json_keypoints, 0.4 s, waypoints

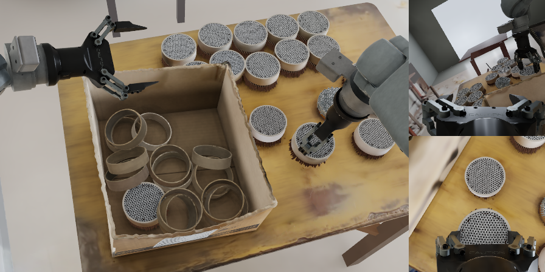R 617 -277 100, 12 11 -99, 68 -73 0, 77. L 687 60 288, 38 -89 -26, -86 -24 -46, 100. Camera 169 3 870, 51 -5 -86, -1 -100 6
{"right": {"points": [602.7, -290.7, 218.6, 583.7, -242.0, 100.2, 650.4, -313.0, 100.3]}, "left": {"points": [640.9, 166.0, 319.4, 635.1, 45.4, 260.7, 738.4, 73.8, 315.6]}}

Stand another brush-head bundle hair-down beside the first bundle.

{"right": {"points": [602.1, -289.7, 192.3, 596.6, -255.9, 73.8, 635.2, -297.1, 73.7]}, "left": {"points": [641.0, 166.1, 319.3, 635.0, 45.5, 260.4, 738.7, 73.9, 315.5]}}
